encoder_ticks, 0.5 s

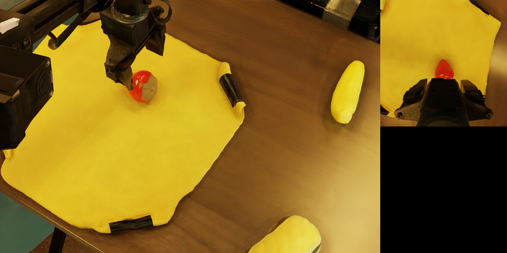R joints 16 18 9 2 61 -76, 337 95 74, 1 1 -100, 100 0 1, 56. Camera 30 -177 613, 43 27 -86, 54 -84 0
2225,2257,2155,2073,2737,1186,56

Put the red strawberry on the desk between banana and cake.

2225,2262,2157,2073,2735,1178,56
